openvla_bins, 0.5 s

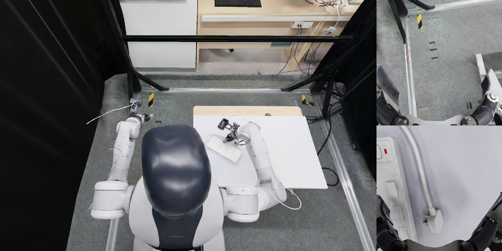R 263 53 1291, -28 7 96, 61 -76 24, 126. L -283 -78 1246, 12 -41 90, 99 13 -7, 126. Camera 1214, -1 -48 -88

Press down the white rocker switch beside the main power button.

120 126 134 128 128 128 255 128 128 128 128 128 128 255
